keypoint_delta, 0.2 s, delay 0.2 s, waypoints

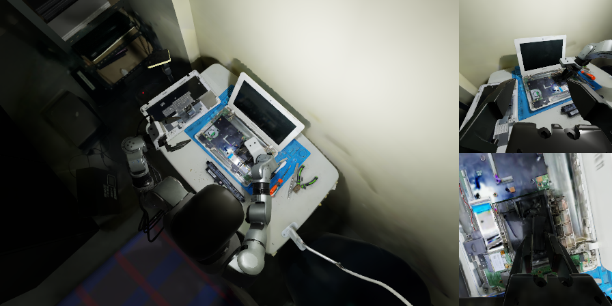R 102 989 174, -21 91 36, 86 0 51, 18. L -157 788 224, 88 24 40, 42 -1 -91, 82. Camera 1004, 0 98 18, 100 0 0

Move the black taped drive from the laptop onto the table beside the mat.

R499490495511500506493500494 L500500500
